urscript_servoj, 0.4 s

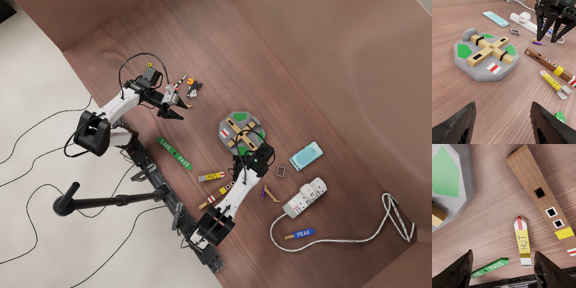R joints 18 108 86 -73 -16 53, 301 -102 109, -17 24 -96, -61 -79 -8, 52. L joints 25 73 36 -40 68 60, 255 199 154, 48 -80 -37, -77 -58 26, 50. Camera 181 -132 1406, 8 12 -99, 81 -58 0
servoj([0.3188, 1.8909, 1.5009, -1.2734, -0.2879, 0.9182]) # right
rq_move(118) # right
servoj([0.4307, 1.2671, 0.6276, -0.6996, 1.1891, 1.0471]) # left
rq_move(125) # left

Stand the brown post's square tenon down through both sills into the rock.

servoj([0.3724, 1.7460, 1.3229, -1.3017, -0.1715, 0.5696]) # right
rq_move(117) # right
rq_move(124) # left
